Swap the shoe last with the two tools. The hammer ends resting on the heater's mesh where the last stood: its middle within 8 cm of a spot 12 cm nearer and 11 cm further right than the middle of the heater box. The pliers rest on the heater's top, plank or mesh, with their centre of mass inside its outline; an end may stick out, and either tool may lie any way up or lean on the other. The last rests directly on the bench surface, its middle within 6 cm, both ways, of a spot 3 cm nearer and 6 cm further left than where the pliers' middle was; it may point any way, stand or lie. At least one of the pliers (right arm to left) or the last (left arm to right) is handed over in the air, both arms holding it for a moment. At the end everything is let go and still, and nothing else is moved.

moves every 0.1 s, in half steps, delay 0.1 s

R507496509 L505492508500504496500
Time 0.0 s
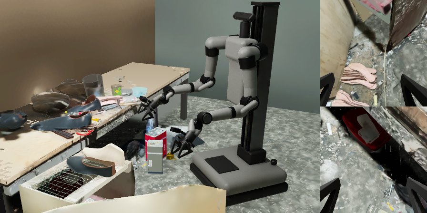C520 R469708769426565485464481591090e583655801 L520708635437566459466524591089e625655688

R516492519499500497500 L509484516500508489500
R535484543498500493500 L516464536501518479500
R552484566497500490500 L525454552502524471500
R572476589498500489491 L532434563499530463500
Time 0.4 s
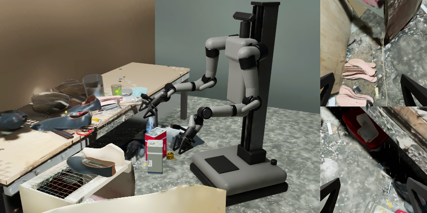C520 R472705772426566484464481592090e586656804 L522705638440571463473526593089e627654685

R589474599497498486491 L536426569499534457500
R595470606497498484491 L534416568499536457500
R596472604497498484500 L534414562499536457500
R595472600496498483493 L530426552499530463500
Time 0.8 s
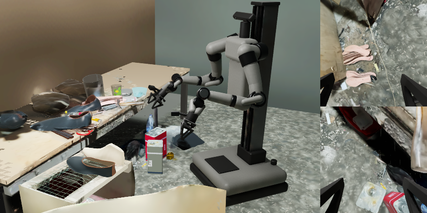C520 R488696795432571483464487592078e602655819 L531690656459589478508527596089e628643671

R596472598496496483495 L523434541499524470500
R598472598496496483492 L514454525497516480500
R597470594496496483495 L507464503494510487500
R595472593497498484492 L504480489493502495500
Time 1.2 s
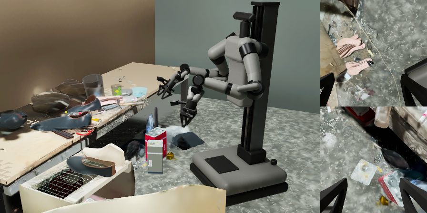C520 R505688817438576481462493592069e617651829 L535679666473595485529523593089e621627660

R591472587496498483495 L504496495
R576480571495498485495 L504502495
R562484557495498490500 L504502495
R541494532496498492500 L503502497
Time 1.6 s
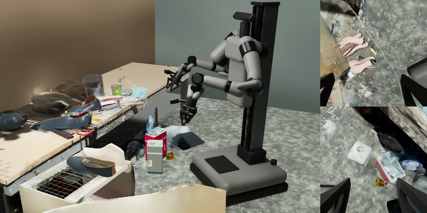C520 R518681833444580480461496592062e629645834 L535678666473595484530524592089e620624658

R526496522 L504502495
R510500502 L501502496
R504498500
R501500496
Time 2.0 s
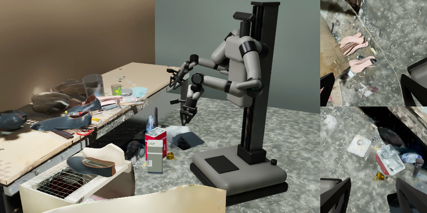C520 R524680838447582479461499592061e633642835 L535678665474595483529524592089e620624658

R503500497
R503500497
R503500497
hold
hold
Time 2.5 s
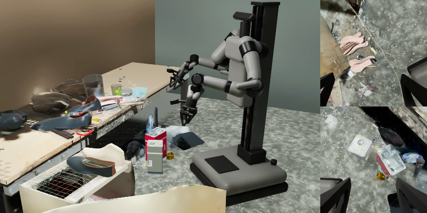C520 R525681838447582478461499592061e633642835 L535678665474595483529524592089e620624658

B505501499
B510502499
B515502498
B518503498
B519503498
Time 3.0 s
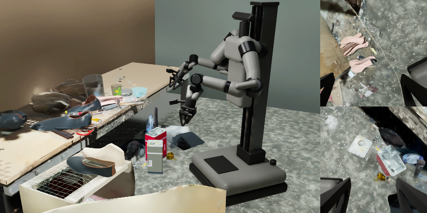C520 R524681837447582478461499592061e632642834 L534678665474595483530524592089e619624657

B519504498
B519504497
B519504497
B519504497
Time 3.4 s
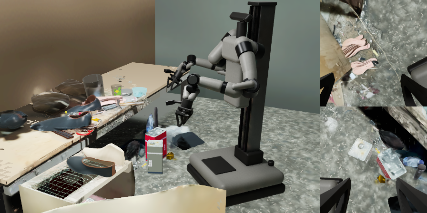C520 R519681835447582478461499592061e627642832 L529678663474595484530524592089e613624655

B519503497
B520503497
B520503497
B520504498
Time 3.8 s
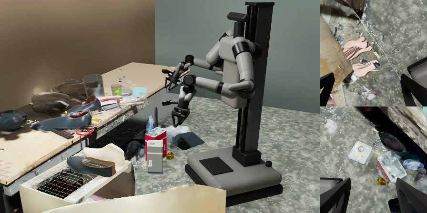C520 R516681834447582478462499592061e624642830 L524678661474595484530524592089e609624653

B520504497
B519504497
B519504497
B519503497
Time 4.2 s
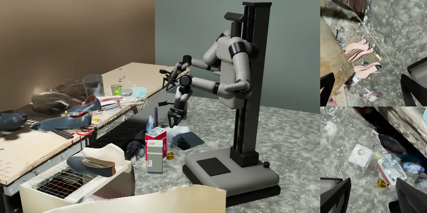C520 R511681832447582479462499593061e620642827 L519678659474595484531524592089e604624650

B519503498
B519503498
B519504497
B519504497
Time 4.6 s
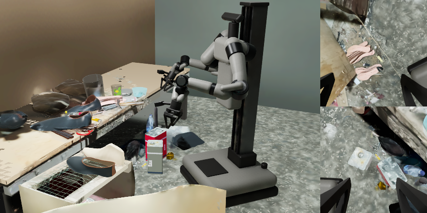C520 R507681830447582479463499593061e615642825 L514678657474595484531524592089e598624648

B520504497
B520504498
B520504498
B520503497
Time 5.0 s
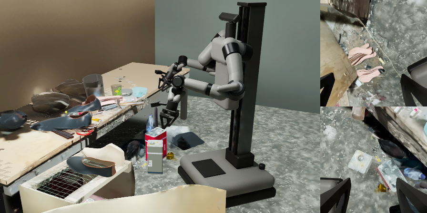C520 R503681828446582479463499593061e611642822 L509678655474595484532524592089e593624646

B519503497
B519503497
B519504497
B519504497
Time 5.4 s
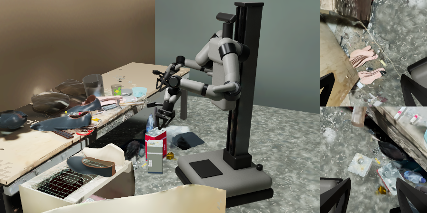C520 R499681826446582480464499593061e607642820 L504678654474595484533524591089e588624643

B519504497
B520504497
B520503498
B520503498
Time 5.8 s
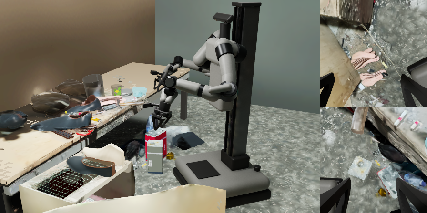C520 R495681825446582480464499593061e603642818 L499678652474595484533524591089e583624641

B519503497
B519504497
B519504497
B519504497
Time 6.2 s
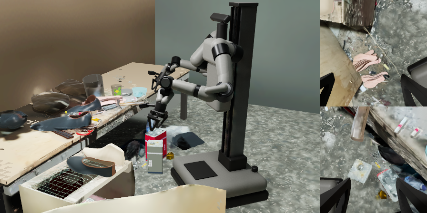C520 R491681823446582480465499594061e599642815 L494678650474595485534524591089e578624639

B520504497
B519504497
B519504498
B519503498
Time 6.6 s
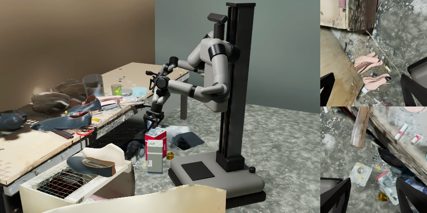C520 R487681821446582481465499594061e595642813 L489678648474595485534524591089e573624637

B519503497
B520503497
B520504497
B520504497
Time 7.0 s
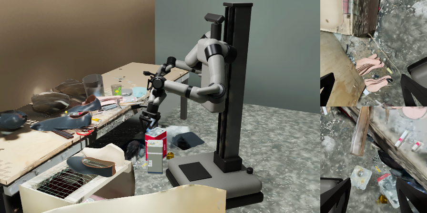C520 R483681820446582481466499594061e591642811 L484678647473595485535524591089e568624635

B520504497
B519504498
B519504497
B519504497
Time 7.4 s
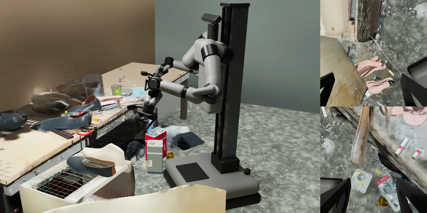C520 R479681818446582481466499594061e587642809 L479678645473595485535524591089e563624633

B519503497
B519503497
B520503498
B520504498
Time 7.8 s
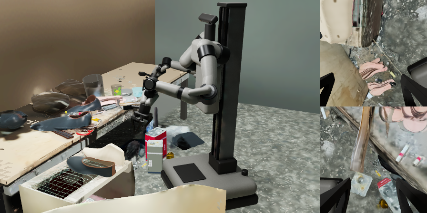C520 R475681817446582481467499594061e583642806 L474678644473595485536524590089e558624631

B520504497
B519504497
B519504497
B519504497
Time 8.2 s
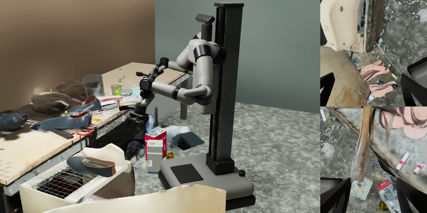C520 R470681815446582482468499595061e578642804 L468678642473595485536524590089e552624629

B519503497
B519503497
B519503498
B519504498
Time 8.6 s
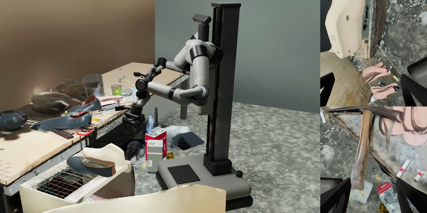C520 R467681814445582482468499595061e575642802 L464678641473595485537524590089e548624627

B520504497
B520504497
B520504497
B520504497
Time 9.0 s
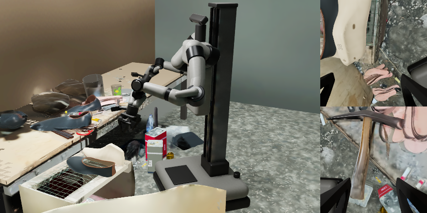C520 R462681812445582482469499595061e570642800 L458678639473595486537524590089e542624625

B519504498
B519504498
B519503497
B519503497
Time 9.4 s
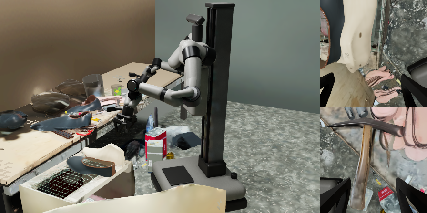C520 R458681810445582483469499595061e566642798 L453678637473595486538524589089e537624623

B519503497
B519504497
B519504497
B520504497
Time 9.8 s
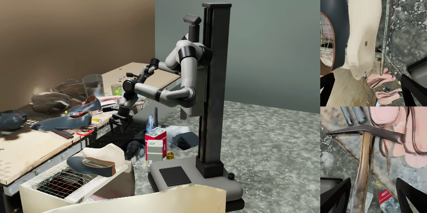C520 R454681809445582483470499595061e562642796 L448678636473595486538524589089e532624621

B520504497
B520504498
B519504498
B519503497
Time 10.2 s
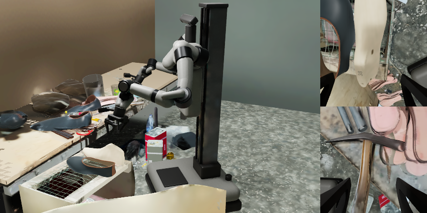C520 R450681807445582483470499595061e558642794 L443678635473595486539524589089e527624619

B519503497
B519503497
B520504497
B520504498
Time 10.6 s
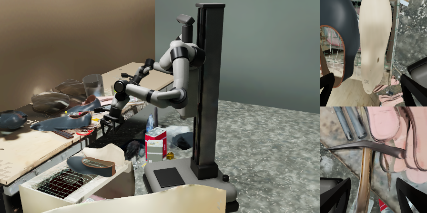C520 R446681806445582484471499596061e553642792 L438678633473595486539524589089e522624617

B520504498
B519504497
B519504497
B514503498
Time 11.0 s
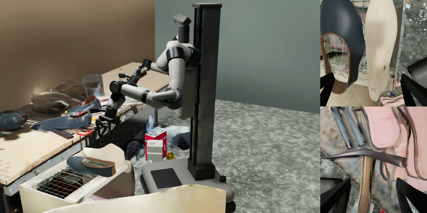C520 R442681805445582484471499596061e549642790 L433678632473595486540524589089e517624615

B509502499
B505501499
hold
hold
